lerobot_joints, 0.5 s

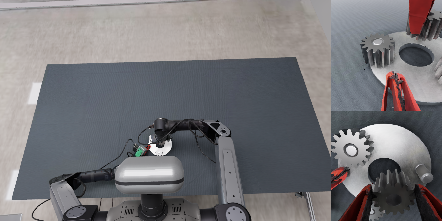R joints 20 168 -79 -22 -89 74, 380 -20 60, 0 1 -100, 27 -96 -1, 42. L joints 17 141 -65 135 36 -84, 359 54 15, 66 -68 -31, -72 -69 -2, 0. Camera 74 -44 1205, 40 0 -92, -3 -100 -1
{"right_j1.pos": 20.0, "right_j2.pos": 167.5, "right_j3.pos": -79.2, "right_j4.pos": -22.0, "right_j5.pos": -89.5, "right_j6.pos": 74.5, "right_grip.pos": 43, "left_j1.pos": 16.5, "left_j2.pos": 140.5, "left_j3.pos": -64.6, "left_j4.pos": 134.8, "left_j5.pos": 35.9, "left_j6.pos": -84.5, "left_grip.pos": 0}

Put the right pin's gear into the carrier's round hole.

{"right_j1.pos": 19.1, "right_j2.pos": 168.8, "right_j3.pos": -80.1, "right_j4.pos": -22.8, "right_j5.pos": -89.6, "right_j6.pos": 72.9, "right_grip.pos": 26, "left_j1.pos": 17.1, "left_j2.pos": 140.6, "left_j3.pos": -65.1, "left_j4.pos": 133.2, "left_j5.pos": 35.9, "left_j6.pos": -84.2, "left_grip.pos": 0}
